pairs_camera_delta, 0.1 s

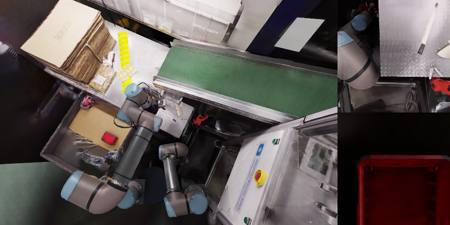R 25 475 2029, 11 22 97, -70 -68 24, 76. L -48 21 1094, 45 43 78, 45 -86 22, 88. Camera 2114, -1 -24 -97

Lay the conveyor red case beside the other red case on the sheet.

R: position x=-33 y=-47 z=+4 rotation rx=+5.5 ry=-2.6 rz=-2.5 grip=-41 | L: position x=+0 y=+0 z=+0
